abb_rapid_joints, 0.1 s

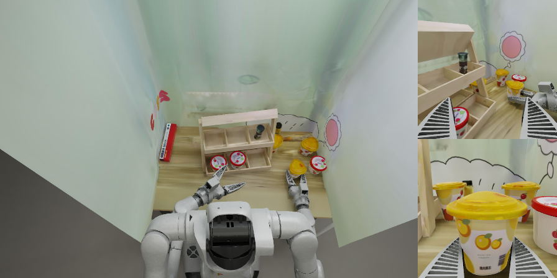R joints -104 -15 15 -79 22 24 14, 439 -449 31, 97 -7 -25, -7 -100 0, 81. L joints 120 7 11 -150 14 20 -43, 327 -64 269, 61 -75 -26, -78 -63 0, 118. Camera -186 43 1434, 53 2 -85, -1 -100 -3
T_ROB_R: MoveAbsJ [-103.6,-15.4,15.0,-79.5,22.3,23.9,14.5], vmax, fine, tool0;
T_ROB_R: g_MoveTo 81.3;
T_ROB_L: MoveAbsJ [120.5,6.7,10.7,-149.8,14.4,20.2,-42.8], vmax, fine, tool0;
T_ROB_L: g_MoveTo 118.3;

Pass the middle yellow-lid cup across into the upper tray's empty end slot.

T_ROB_R: g_MoveTo 75.8;
T_ROB_L: g_MoveTo 119.5;
